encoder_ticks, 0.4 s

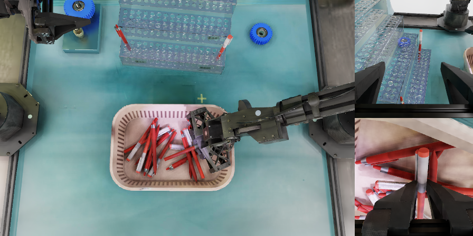R joints 9 13 25 4 37 163, -73 -62 41, -7 24 -97, -92 -39 -2, 8. L joints 65 -26 55 -99 60 119, 187 186 267, 9 -99 -14, -100 -9 1, 64. Camera -161 6 793, 21 -2 -98, 0 -100 2
2152,2197,2334,2095,2473,3901,8,2793,1747,2676,925,2729,3402,64

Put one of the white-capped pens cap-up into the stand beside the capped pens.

2152,2181,2328,2093,2493,3903,0,2793,1747,2676,925,2729,3402,64
